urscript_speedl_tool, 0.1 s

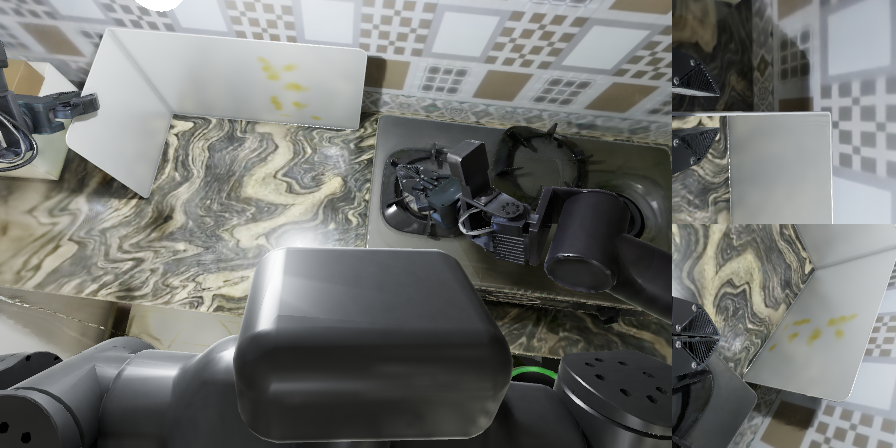R 132 645 288, -48 60 63, 80 0 61, 0. L -525 645 459, 10 69 72, 99 1 -14, 30. Camera 959, 0 96 28, 100 0 0

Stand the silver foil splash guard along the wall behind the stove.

speedl(in_tool([0.000, 0.000, 0.000, 0.00, 0.00, 0.00]), a=5) # right
rq_move(255) # right
speedl(in_tool([0.016, 0.002, 0.017, 0.01, -0.14, 0.03]), a=5) # left
rq_move(180) # left
